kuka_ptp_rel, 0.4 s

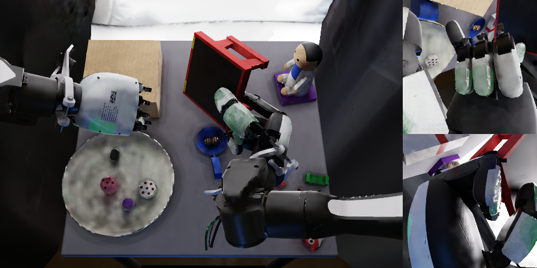R joints -29 -86 53 110 89 -28, 490 -50 119, 90 16 40, -41 60 69, 15, tips 37 91 72, 38 50 78, 11 74 12, 24 73 -4, 37 72 -19. L joints 24 -64 84 103 -57 14, 473 148 63, -17 1 -99, -1 -100 0, 37, tips 50 -105 61, 49 -43 64, 29 -76 1, 46 -71 -7, 57 -73 -27. Camera 149 0 702, 41 0 -91, 0 -100 0

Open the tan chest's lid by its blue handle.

R: PTP_REL {A1 4.04, A2 -0.04, A3 2.58, A4 11.72, A5 -6.18, A6 7.83}
R: GRIP(0.0)
L: GRIP(43.1)
